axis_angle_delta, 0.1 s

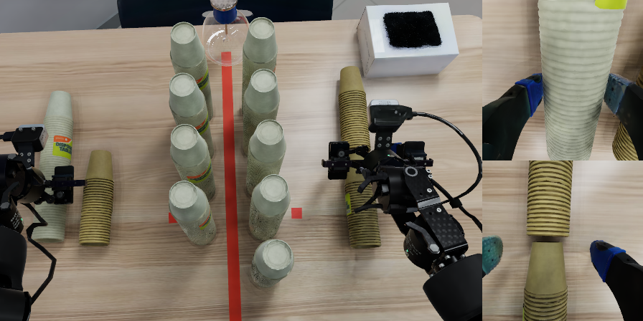R 383 -234 68, 57 -2 -82, -4 -100 0, 77. L 346 307 23, 14 0 -99, 1 -100 0, 51. Camera 131 -12 818, 31 -2 -95, -5 -100 0

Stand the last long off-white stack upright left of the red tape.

right position: 0.0 0.0 0.0; rotation: -0.68 -0.50 0.53 0.1; gripper: 7.8
left position: 0.1 -0.2 1.2; rotation: -0.46 -0.48 -0.75 0.4; gripper: 4.0
